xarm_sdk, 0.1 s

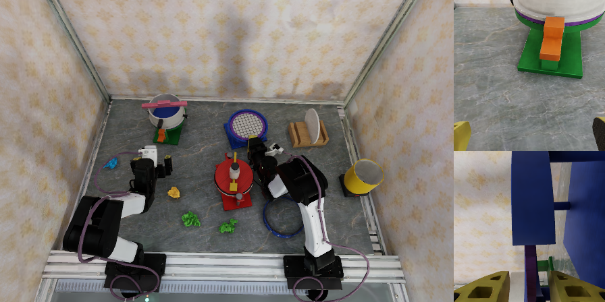R 477 -97 79, 95 31 -3, -3 0 -100, 24. L 382 287 73, 88 10 -47, 9 -99 -4, 93. Camera -108 11 995, 50 -1 -87, 1 -100 2
right.set_servo_cartesian([476.7, -96.6, 79.3, -91.9, 0.4, -72.0])
right.set_gripper_position(221)
left.set_servo_cartesian([382.1, 287.0, 72.8, -175.4, -61.7, 1.4])
left.set_gripper_position(850)

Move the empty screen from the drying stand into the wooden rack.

right.set_servo_cartesian([480.8, -104.3, 80.5, -91.4, -0.6, -72.8])
right.set_gripper_position(217)
